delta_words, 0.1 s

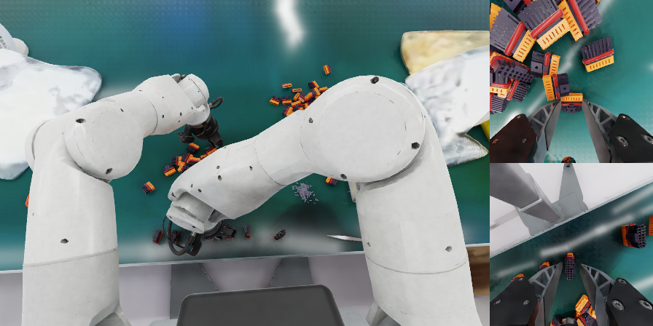R -89 683 162, 0 100 0, -93 0 37, 29. L -101 695 466, 16 98 13, -63 0 78, 32. Camera 713, 0 88 48, 100 0 0

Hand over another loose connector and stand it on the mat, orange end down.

R left 1 up 5 near 1 tipaway 0 open 2 L left 1 up 5 near 1 tipaway 0 close 7
